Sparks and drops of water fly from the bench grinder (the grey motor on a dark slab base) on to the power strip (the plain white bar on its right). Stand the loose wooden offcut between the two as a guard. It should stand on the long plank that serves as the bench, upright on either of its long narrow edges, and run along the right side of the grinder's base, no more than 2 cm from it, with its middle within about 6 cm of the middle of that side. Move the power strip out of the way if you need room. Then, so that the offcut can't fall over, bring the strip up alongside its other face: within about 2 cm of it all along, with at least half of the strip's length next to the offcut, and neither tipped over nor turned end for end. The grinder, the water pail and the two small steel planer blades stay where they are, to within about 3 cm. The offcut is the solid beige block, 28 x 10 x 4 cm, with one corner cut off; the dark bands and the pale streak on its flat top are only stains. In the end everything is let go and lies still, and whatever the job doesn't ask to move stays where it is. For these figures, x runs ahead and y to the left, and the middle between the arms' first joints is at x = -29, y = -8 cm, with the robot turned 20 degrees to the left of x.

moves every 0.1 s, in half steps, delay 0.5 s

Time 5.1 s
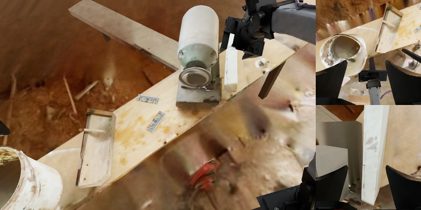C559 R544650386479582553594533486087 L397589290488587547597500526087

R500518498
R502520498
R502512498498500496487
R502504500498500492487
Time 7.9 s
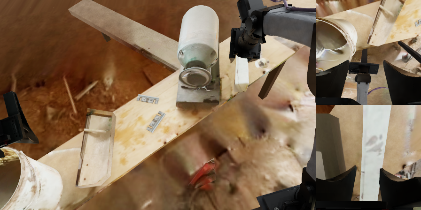C559 R554658384499589546599509485047 L410602286490595529593498537074

R548498495501502490490 L547552479482468495494
R542500492499502490490 L547554481482470495500
R540500492499502490490 L543560486484472495500
R540498492499502490490 L541570490486472495500
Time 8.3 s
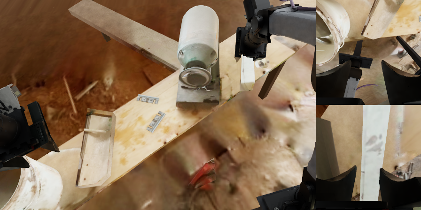C559 R557658385500588548599508486047 L418609283491598517588500547069

R540498492499502490490 L541576488484474495500
R540498492499502490490 L537578486484476493500
R540498492499502490490 L533580488484478493500
R540500492499502490490 L529580488484480493500
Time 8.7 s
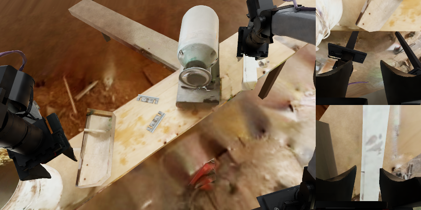C559 R558658385500587549599508486047 L426617279493600505582503558064

R540498492499504490490 L527574487486484493500
R540498492499504490490 L523564489488486493500
R540498492499504490490 L521552489490488493500
R540498492499502490490 L517542491492490496500
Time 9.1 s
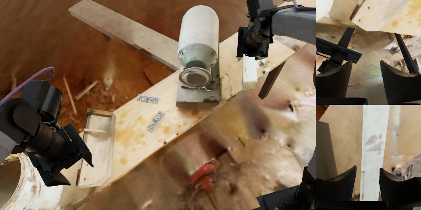C559 R558658385500587549599508486047 L431630277494600497575507566064

R540498492499504490490 L514534493492492496500
R536498494499504490490 L512524495494494496500
R532498494498504492490 L512520495496496496500
R532498494498504492490 L510520495
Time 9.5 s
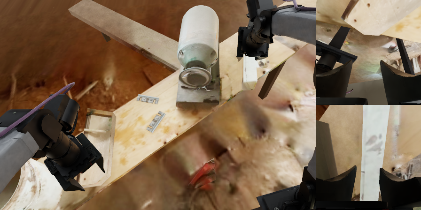C559 R558658385500587549599508486047 L434642276497599490569509571064

R532498494498504492490 L510520495496496498500
R532498494498504492490 L510520495494496498500
R530498494498504492490 L510522495494496498500
R532498494498504492490 L510520495496498498500
